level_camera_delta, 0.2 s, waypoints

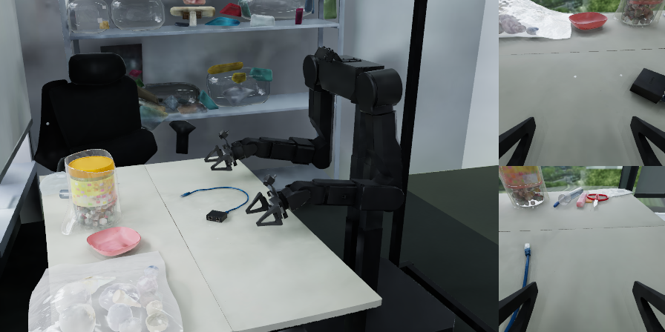R -152 719 1996, -90 32 -30, -31 1 95, 99. L 16 739 1558, -88 37 -31, -32 3 95, 99. Camera 787, 0 34 94, 100 0 0

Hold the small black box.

R502501490502498497500 L500499501503501500493
